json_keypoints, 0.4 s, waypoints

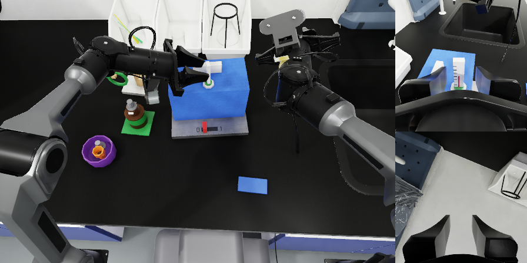R 482 -180 264, 93 -21 -30, 7 91 -42, 33. L 428 36 211, 21 -88 -42, -97 -24 2, 42. Camera -9 4 697, 48 6 -87, 4 -100 -4
{"right": {"points": [370.5, -154.7, 300.0, 480.2, -203.9, 274.7, 483.8, -156.0, 252.6]}, "left": {"points": [402.7, 141.8, 261.0, 398.3, 28.5, 211.2, 458.0, 43.3, 210.1]}}

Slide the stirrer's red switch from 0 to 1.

{"right": {"points": [323.4, -115.5, 282.6, 441.1, -143.2, 261.0, 428.3, -115.4, 218.7]}, "left": {"points": [398.0, 215.3, 306.7, 421.4, 104.6, 255.9, 476.9, 132.2, 259.3]}}
